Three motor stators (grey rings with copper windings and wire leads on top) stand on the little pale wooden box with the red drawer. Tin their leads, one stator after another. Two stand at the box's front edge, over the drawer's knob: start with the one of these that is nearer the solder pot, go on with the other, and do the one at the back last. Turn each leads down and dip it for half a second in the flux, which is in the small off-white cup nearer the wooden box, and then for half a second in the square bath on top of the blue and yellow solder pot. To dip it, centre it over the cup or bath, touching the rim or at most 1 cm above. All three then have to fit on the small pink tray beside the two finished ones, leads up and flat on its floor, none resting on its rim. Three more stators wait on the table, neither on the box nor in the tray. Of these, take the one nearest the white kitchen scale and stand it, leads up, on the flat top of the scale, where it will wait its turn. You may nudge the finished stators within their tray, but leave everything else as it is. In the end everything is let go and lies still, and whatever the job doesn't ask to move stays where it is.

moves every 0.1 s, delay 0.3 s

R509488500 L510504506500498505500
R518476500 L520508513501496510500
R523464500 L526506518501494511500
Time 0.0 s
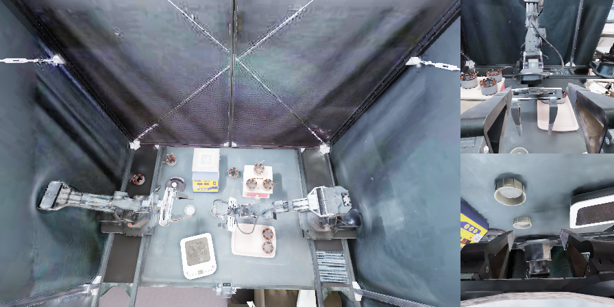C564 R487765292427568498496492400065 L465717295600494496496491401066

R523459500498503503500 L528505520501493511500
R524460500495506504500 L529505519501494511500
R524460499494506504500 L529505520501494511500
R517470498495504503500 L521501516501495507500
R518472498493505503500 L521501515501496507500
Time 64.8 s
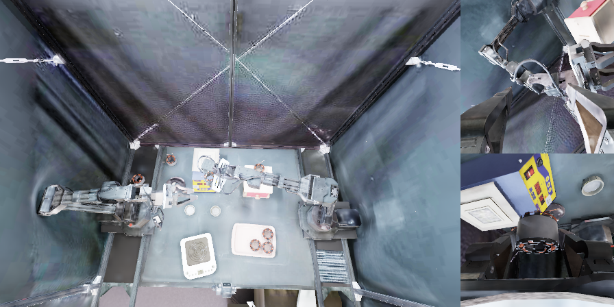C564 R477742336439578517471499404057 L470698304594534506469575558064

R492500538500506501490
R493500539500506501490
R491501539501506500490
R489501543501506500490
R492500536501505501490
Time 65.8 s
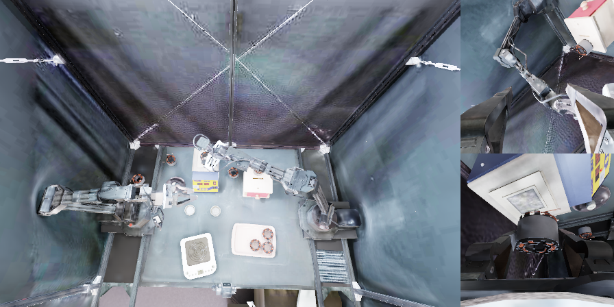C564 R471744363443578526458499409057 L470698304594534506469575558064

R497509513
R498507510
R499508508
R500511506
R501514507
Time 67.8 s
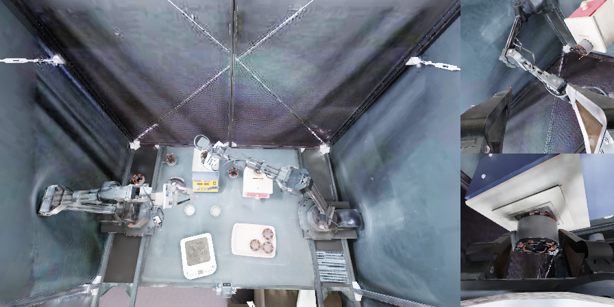C564 R469756369443578528455499411057 L470698304594534506469575558064

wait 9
R500484500
R500469500
R500460500500501502490
R503456496497506505490
R505451492494510508490
R505452492494510509490
R509452483494510511490
R513456475492511512490
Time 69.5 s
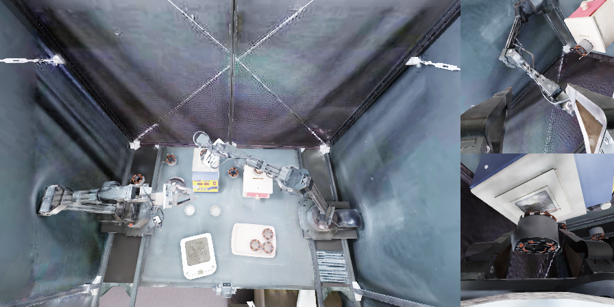C564 R470748369444578527451495413057 L470698304594534506469575558064

R513464474493508510490
R515473468492507509490
R518479464491508510490
R517484467492507509490
R517484465491507509490
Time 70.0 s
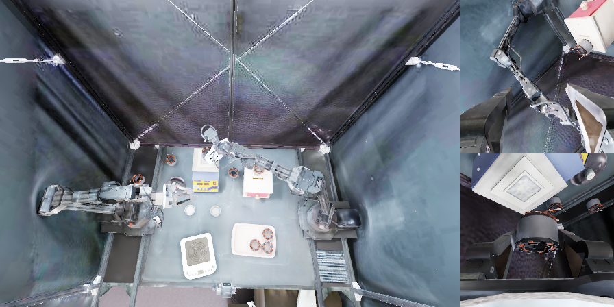C564 R474732363438573529438478424057 L470698304594534506469575558064

R520484464489508509490
R519486469491507508490
R518485467491506509490
R520489464489507509490
R517490467490506508490
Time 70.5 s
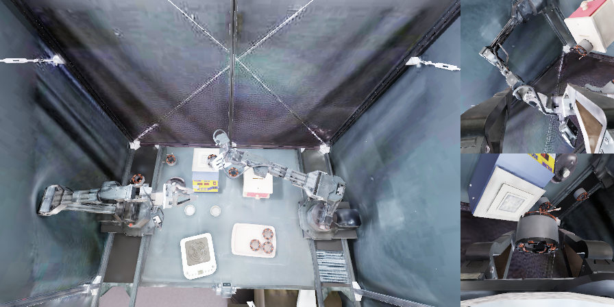C564 R482725349432568527433457440057 L470698304594534506469575558064

R518490466490505508490
R520491464488505508490
R518492469490505507490
R518493467489505506490
R520492466487505507490
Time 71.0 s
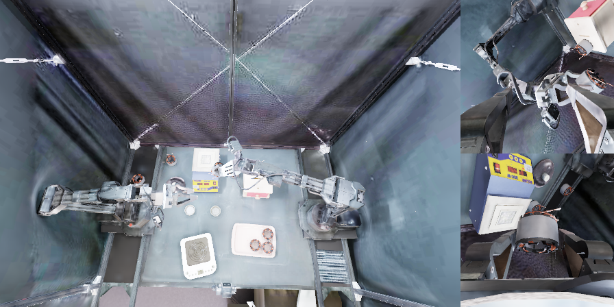C564 R489720337427563524433440455057 L470698304594534506469575558064

R517495469489504506490
R517496469488504507490 L509503500
R518495467485506508490 L519506501
R518496468482507508490 L525510501
R516498469482506508490 L526509501
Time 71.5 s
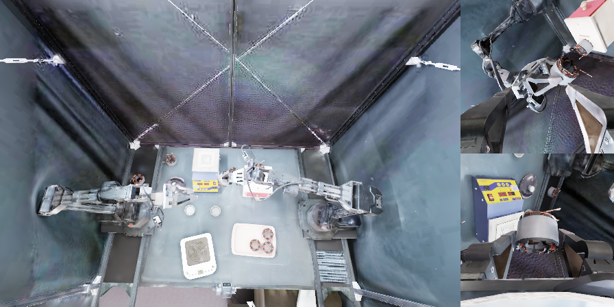C564 R496715324421558520438425475057 L470698304594534506469575558064

R513501474482506507490 L524506502
R511502477482507507490 L523504501
R508504480481507506490 L520502500
R505505480482506506490 L518501501
R501508483481506506490 L515500501
